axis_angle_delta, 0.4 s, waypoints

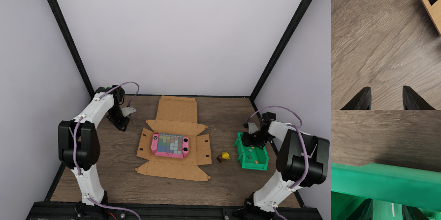R 341 -385 39, 27 16 -95, 4 -99 -16, 26. L 364 269 128, 5 -5 -100, -64 -77 1, 28. Camera -130 48 804, 68 0 -73, 2 -100 1

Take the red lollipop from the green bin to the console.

right position: 0.2 0.0 -1.9; rotation: 0.20 -0.97 0.11 0.6; gripper: 2.5
left rotation: 0.78 -0.62 0.09 0.1; gripper: 2.8
